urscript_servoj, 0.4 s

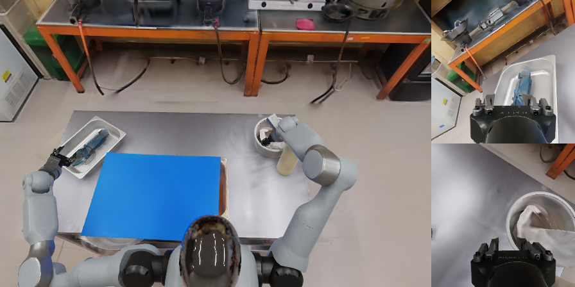R joints -109 -73 38 84 124 -26 -22, 625 -252 205, 37 14 -92, 57 -81 10, 38. L joints 105 -15 -75 -74 -30 17 35, 546 738 224, 85 12 -51, -19 -84 -51, 59. Camera -94 -15 1304, 54 2 -84, 2 -100 0
servoj([-1.8983, -1.2747, 0.6698, 1.4694, 2.1707, -0.4556, -0.3903]) # right
rq_move(159) # right
servoj([1.8240, -0.2542, -1.3066, -1.2902, -0.5304, 0.2943, 0.6037]) # left
rq_move(107) # left

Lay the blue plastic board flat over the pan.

rq_move(161) # right
servoj([1.8105, -0.6080, -1.6152, -1.6022, -0.6460, 0.6484, 0.6273]) # left
rq_move(105) # left
